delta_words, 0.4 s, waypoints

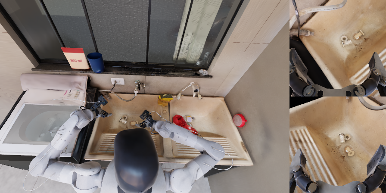R -15 900 505, -77 34 53, 57 0 82, 126. L -273 839 555, 44 57 70, 73 23 -64, 126. Camera 1292, 2 78 63, 100 -3 0

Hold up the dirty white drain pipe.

R right 0 L right 1 down 7 away 11 tipaway 2 ccw 1 tipleft 6
